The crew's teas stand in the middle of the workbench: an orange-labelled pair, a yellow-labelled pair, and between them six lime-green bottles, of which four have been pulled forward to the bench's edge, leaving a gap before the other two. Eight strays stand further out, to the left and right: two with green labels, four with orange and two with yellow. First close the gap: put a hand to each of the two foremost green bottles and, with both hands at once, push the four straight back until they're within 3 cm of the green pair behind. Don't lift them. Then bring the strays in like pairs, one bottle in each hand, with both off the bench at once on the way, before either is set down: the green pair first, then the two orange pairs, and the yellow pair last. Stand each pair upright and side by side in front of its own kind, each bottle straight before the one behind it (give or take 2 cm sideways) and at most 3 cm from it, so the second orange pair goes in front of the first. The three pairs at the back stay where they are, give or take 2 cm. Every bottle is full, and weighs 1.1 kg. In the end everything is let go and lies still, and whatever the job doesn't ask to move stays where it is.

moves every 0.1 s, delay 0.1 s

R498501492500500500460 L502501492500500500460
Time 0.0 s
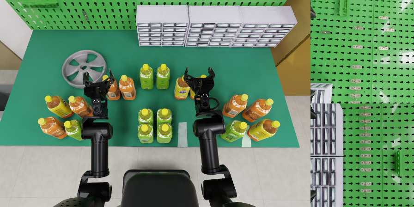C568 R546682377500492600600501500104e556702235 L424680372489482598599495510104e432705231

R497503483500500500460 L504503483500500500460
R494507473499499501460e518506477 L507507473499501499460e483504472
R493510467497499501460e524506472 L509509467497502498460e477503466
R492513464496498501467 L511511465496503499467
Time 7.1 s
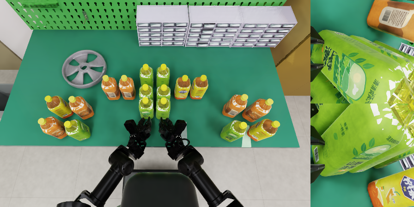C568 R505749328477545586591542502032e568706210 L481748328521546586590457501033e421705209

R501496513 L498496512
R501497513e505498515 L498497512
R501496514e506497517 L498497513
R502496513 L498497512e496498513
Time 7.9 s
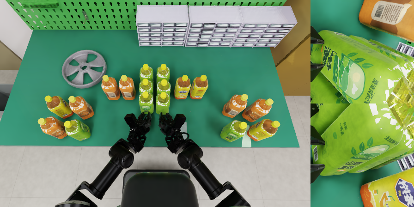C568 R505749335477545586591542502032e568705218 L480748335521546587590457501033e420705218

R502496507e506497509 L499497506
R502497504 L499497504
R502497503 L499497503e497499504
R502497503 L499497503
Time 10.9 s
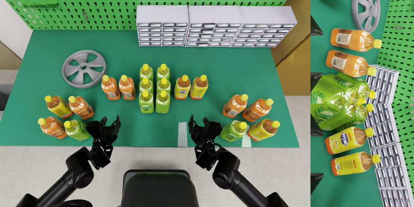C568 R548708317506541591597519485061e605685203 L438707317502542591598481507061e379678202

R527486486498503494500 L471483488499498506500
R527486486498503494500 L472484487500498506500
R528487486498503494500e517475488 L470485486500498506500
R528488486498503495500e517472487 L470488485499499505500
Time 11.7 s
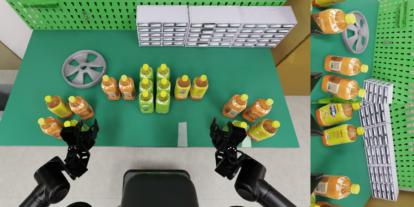C568 R571694308521540589597505475061e619664194 L415694308493541591599494510061e373659185

R533510480496502496500 L464505481498497504500
R533510480497502497500 L465505481498498503500
R532511480497502498500 L468504483
R527510482497501499500 L470506485
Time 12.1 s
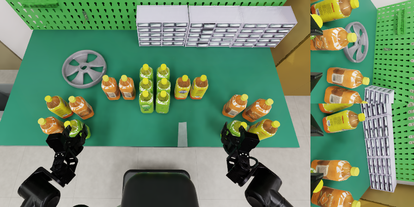C568 R584694302524540589596501473061e618656182 L403694302491541591599498511061e379655172

R522508485 L475505488
R513507490 L484504492
R511507492 L488504493
R510507492 L489504493
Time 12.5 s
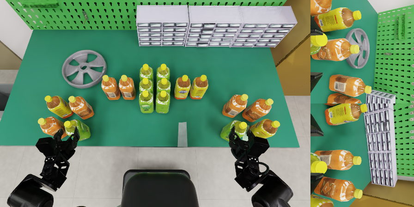C568 R591695298525540588596500473061e615654172 L395695298490541590599498512061e382652166

R512507492 L487504492
R509507493 L489503493
R508506493 L490503494
R507506493 L490504495
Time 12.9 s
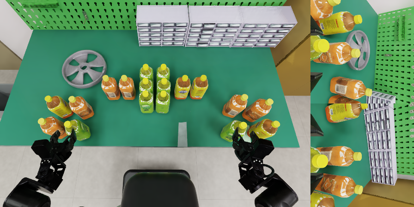C568 R594695296525540588596500473061e613653169 L392695296490541590599498512061e384651164

R508507493 L490504495
R508507494 L491504494
R505506495 L494503495
R502506496 L496503497
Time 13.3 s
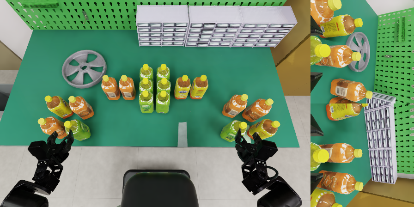C568 R597695295525540588596500473061e612652166 L389695295490541590599499512061e385650162

R500506497 L498503498
R499506497 L498503498
R499506497 L499503498
R499506497 L499503498
R499505498 L499503498
R500503499 L499502498
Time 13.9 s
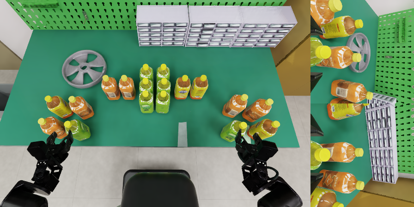C568 R597696294525541588596500473061e611651166 L388695295489542590599499512061e385650162

R500502499
hold
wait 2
R502505507 L499506507
R504511513 L498511514
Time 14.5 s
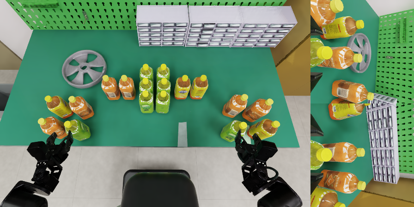C568 R597697294525542587596500473061e612652167 L388696295489542590599499513061e385650163

R505514519 L498514521
R505514520 L499514522
R504511519 L499513519
R502505512 L500507511
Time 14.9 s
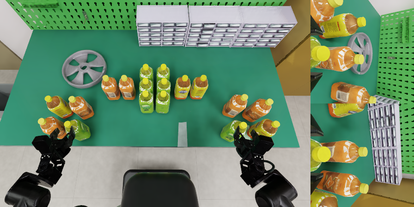C568 R599703301525542587596500473061e615655173 L387702302489543590599499513061e380654169

R502504509 L499505510
R502506509 L499506510
R502506509 L499506510
R502504508 L500505508
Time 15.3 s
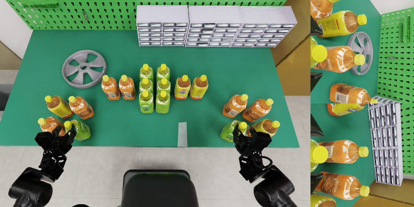C568 R600706304525542587596500473061e617656178 L387705305489542590599498513061e378656174

R502503508 L500504508
R502503507 L500504508
R502502507 L499503507
R502503507 L499503507
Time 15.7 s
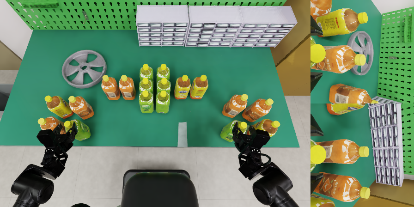C568 R601708307525542587596500473061e618657181 L386707308489543590599498513061e377658177

R501501505 L500502505
R500499502 L501500503
hold
hold
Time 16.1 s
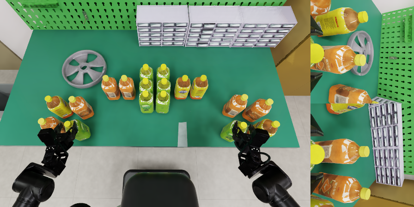C568 R601708308525542587596500473061e618658182 L386708309489542590599499513061e376658178

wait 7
R500500500500501500460 L500500500500500500460
R500500500500501500460 L500500500500500500460
R499501500500500501460 L500500500500500500460
R500501500500500501467 L500500500500500500468
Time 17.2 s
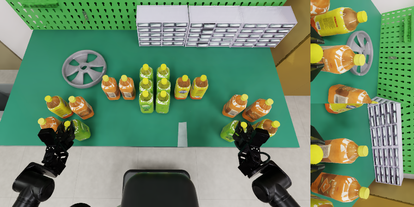C568 R601708308526541587596500472031e618658182 L386707310489542590599499513031e376658178

R500501500500500500470 L500500500500500500470
R500501499500500500470 L500500500500500500470
R500501500500500500470 L500500500500500500470
R500496500 L500495500
R500491500 L500490500
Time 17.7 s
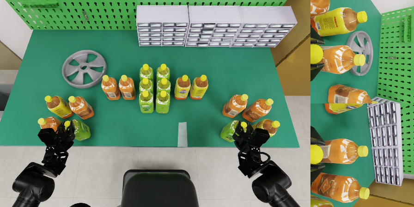C568 R601708308525542587596500472030e618658182 L386707310489542590599499513031e376658178

R500483500 L500482500
R501475501 L500474502
R493474505 L507473505503500501490
R486477508503500499490 L514477507504500501490
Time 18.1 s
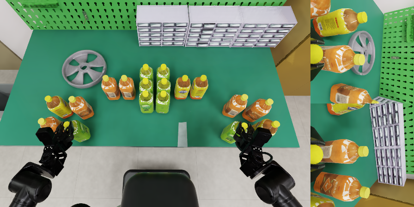C568 R601705307525544586596500472030e618656182 L387704308489545589599499513030e376657178

R473483509503497500490 L526484508503501500490
R466484511503495499490 L533485510503503500490
R463486511503493499490 L538487510503505500490
R463488511504491500490e504503519 L537489510503504500490
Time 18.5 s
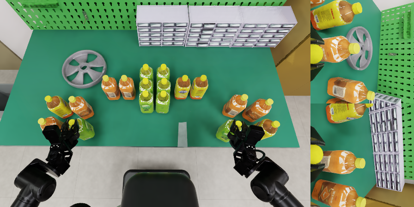C568 R591703308522545587597499475030e620656187 L396701310490544589599499512030e374657181

R464489511504491500490e503503518 L537490510503505500490
R464489511503490500490 L538489510503506500490
R463488511503489500490 L537488510503505500490e495507521
R463488511503489500490 L537489510503505499490e496508522
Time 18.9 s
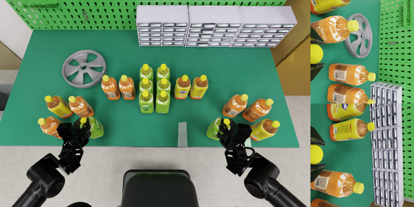C568 R577702311511545589599500488030e622656194 L410701312495545589600500506030e372658189

R463489511503489500490 L538489510503506499490
R463487512504488500490 L537489510503507499490
R463487512504488500490e497511516 L537489510503507499490
R465488512504488500490e494517513 L537489510503506499490
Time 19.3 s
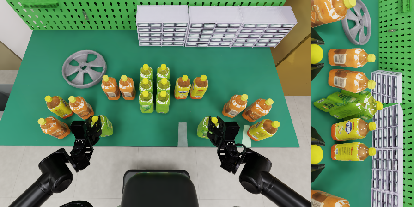C568 R562703313496545589600500504030e623657203 L423701314502545589600499498030e370660198

R465487513504488501490 L537489510503506500490
R465486513504489501490 L537488511504506499490
R465486513504489501490 L536488511504506499490e509523521
R464486513504489501490 L535489511503505499490
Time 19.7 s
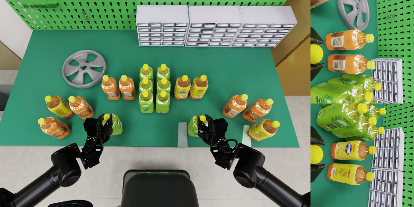C568 R548703315481545587598500521030e620664208 L437702316509545589599500490030e370663209

R465486513504490501490 L535488512503504499490
R465486513504491501490 L536487513504505499490
R465486513504491501490 L536487513504505498490
R465487513504492501490 L535488513503504498490
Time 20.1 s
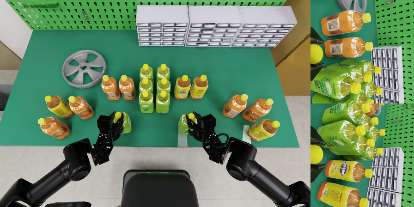C568 R534703318468545584594500535030e615672215 L451702319516545588598500482030e376675216

R465487513504493501490 L535488512503503499490
R464487513503494501490 L535488513503502499490
R464488513503496502490 L535490513503501498490
R465489514504499502490 L535491513503501498490
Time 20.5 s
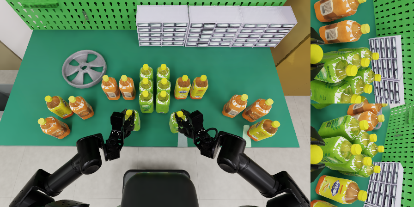C568 R520703321460545580590500544030e608680223 L464702322519545587598500478030e386684225

R468493514503500501490 L532495512503500498490
R471495512 L527496512503500498490
R477493510503500502490 L521497509
R483494509503501502490 L516497508
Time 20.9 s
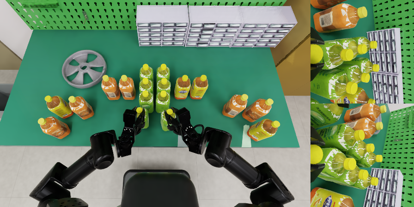C568 R509705324459545580589500545030e599687230 L476703325520544587597500478030e395691231

R487497508503501501490 L513497507
R490496508503501501490 L510497506
R493493506 L508495505
R496493505503500502490 L504495505
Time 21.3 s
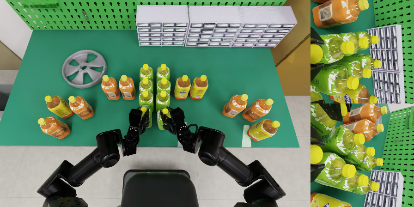C568 R504707326460544580589500545030e594690232 L480706327520544587597500477030e399693232

R499495505503500501490 L502496504
R500498505 L501498504
R500499504 L501498503
R501500503 L501498502
